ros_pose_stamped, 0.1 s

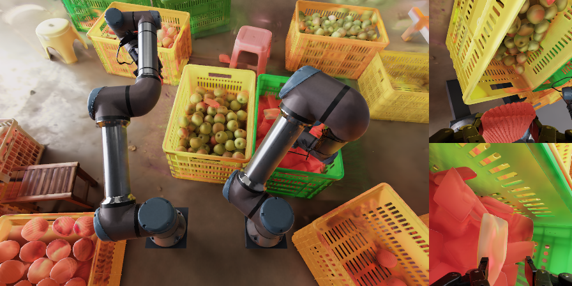R 610 -358 296, 67 18 -72, 70 19 69, 48. L 628 289 491, -68 -55 -49, 36 -83 43, 60. Camera -187 24 1305, 51 -1 -86, 0 -100 2
right_pose: {position: {x: 0.6098, y: -0.3579, z: 0.2962}, orientation: {x: 0.565, y: 0.737, z: 0.296, w: 0.225}}
right_gripper: {position: 0.0485}
left_pose: {position: {x: 0.6278, y: 0.2886, z: 0.4906}, orientation: {x: 0.861, y: 0.069, z: -0.416, w: 0.285}}
left_gripper: {position: 0.0605}

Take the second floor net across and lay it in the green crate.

right_pose: {position: {x: 0.6098, y: -0.3581, z: 0.2962}, orientation: {x: 0.565, y: 0.736, z: 0.296, w: 0.226}}
right_gripper: {position: 0.0480}
left_pose: {position: {x: 0.6269, y: 0.2865, z: 0.4979}, orientation: {x: 0.860, y: 0.070, z: -0.414, w: 0.289}}
left_gripper: {position: 0.0439}
